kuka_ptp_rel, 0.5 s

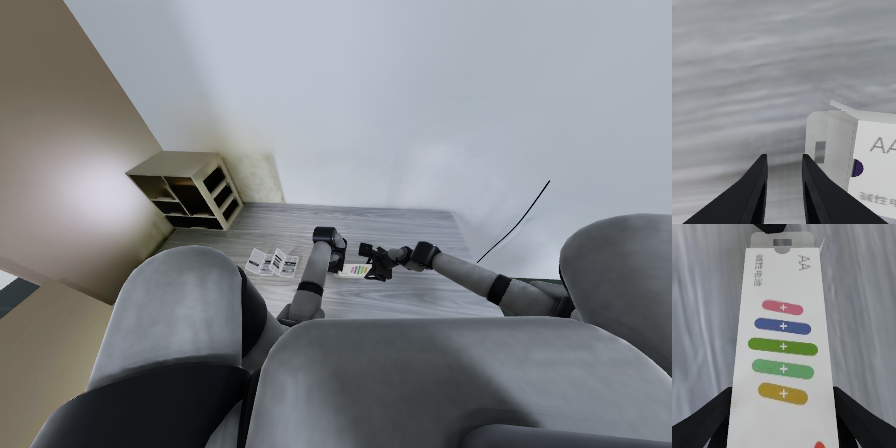R joints -11 45 -43 -109 -3 31 -42, 432 -60 44, 11 54 -83, 98 -21 0, 54. L joints 7 -4 -14 -100 3 89 10, 454 80 15, 13 -2 -99, -20 -98 0, 20. Torso joints 638. Base. Camera 65 58 675, 70 0 -72, -1 -100 -1

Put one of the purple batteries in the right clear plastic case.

R: PTP_REL {A1 -0.63, A2 -0.15, A3 -0.15, A4 0.01, A5 0.09, A6 0.34, A7 -0.08}
R: GRIP(49.9)
L: PTP_REL {A1 -0.02, A2 -0.21, A3 -0.28, A4 -0.09, A5 -0.30, A6 0.01, A7 -0.23}
L: GRIP(20.1)
